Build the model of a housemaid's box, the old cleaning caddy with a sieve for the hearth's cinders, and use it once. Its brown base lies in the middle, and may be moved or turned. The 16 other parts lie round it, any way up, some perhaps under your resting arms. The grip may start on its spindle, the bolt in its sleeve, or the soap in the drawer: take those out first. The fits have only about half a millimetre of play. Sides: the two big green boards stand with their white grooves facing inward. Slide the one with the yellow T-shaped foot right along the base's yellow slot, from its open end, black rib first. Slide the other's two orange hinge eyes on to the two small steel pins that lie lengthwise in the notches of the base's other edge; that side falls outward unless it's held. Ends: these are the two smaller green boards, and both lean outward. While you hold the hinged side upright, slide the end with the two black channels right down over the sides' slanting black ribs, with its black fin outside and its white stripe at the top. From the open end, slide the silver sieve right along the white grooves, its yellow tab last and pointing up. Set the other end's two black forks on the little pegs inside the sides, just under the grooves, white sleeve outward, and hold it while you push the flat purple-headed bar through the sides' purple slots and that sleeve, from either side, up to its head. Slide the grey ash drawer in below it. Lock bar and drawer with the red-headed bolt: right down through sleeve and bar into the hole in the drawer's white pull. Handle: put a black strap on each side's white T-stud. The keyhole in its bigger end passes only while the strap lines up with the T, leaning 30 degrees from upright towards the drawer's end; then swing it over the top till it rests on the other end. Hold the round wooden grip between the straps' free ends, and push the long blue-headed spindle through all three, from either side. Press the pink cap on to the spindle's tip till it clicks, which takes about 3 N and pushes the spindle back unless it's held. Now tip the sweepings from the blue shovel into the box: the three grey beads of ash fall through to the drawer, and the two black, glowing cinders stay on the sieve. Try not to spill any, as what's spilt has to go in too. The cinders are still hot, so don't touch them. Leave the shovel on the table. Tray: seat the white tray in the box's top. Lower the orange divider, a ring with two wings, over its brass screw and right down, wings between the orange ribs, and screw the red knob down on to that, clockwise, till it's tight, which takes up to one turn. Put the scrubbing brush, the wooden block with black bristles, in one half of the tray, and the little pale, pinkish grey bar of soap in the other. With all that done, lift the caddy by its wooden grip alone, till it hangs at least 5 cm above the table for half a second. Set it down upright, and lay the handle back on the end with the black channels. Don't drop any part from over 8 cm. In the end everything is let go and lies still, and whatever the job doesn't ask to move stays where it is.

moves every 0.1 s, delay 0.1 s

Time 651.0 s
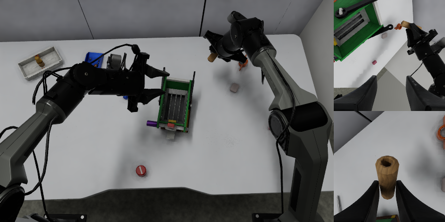C567 R539682380484589542581536454022 L499651335575556534524429566042

R471484489497517518490
R471484489497517518490
R472484488496517518490
R472484488495518518490
